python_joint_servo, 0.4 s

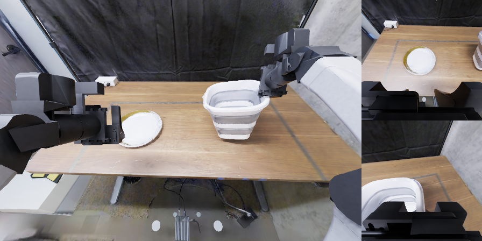R joints 0 119 124 -49 15 7, 528 -289 226, 70 -26 -67, -27 -96 9, 19. L joints 1 74 72 -42 0 0, 336 255 214, 72 0 -69, 2 -100 1, 74. Camera 100 25 544, 68 3 -73, 2 -100 -2
right.servo_j([0.000, 2.076, 2.173, -0.861, 0.268, 0.123])
right.gripper.move(0.019)
left.servo_j([0.016, 1.285, 1.254, -0.738, 0.008, -0.005])
left.gripper.move(0.074)

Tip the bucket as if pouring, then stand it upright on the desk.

right.servo_j([-0.007, 2.200, 2.198, -0.630, 0.193, 0.355])
right.gripper.move(0.000)
